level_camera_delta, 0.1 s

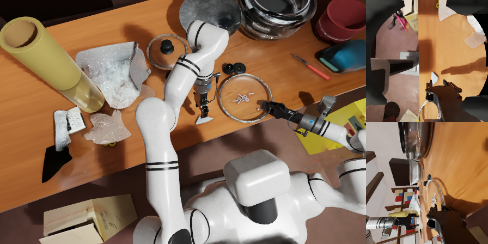R 332 774 310, -80 31 52, 26 95 -16, 25. L 66 715 271, 5 98 -16, -32 17 93, 46. Camera 801, 0 95 30, 100 0 0

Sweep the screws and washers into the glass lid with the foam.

R503502495499499499502 L500500500
